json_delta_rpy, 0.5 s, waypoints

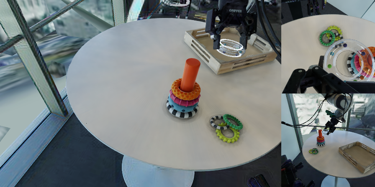R 564 55 203, -53 29 -79, 31 94 14, 83. Camera 285 501 500, 61 -34 -72, -49 -87 0

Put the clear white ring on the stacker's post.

{"arm": {"position": {"x": 13.6, "y": 92.5, "z": 16.8}, "rotation": {"roll": 4.0, "pitch": 3.3, "yaw": -7.2}, "grip": 0.49}}
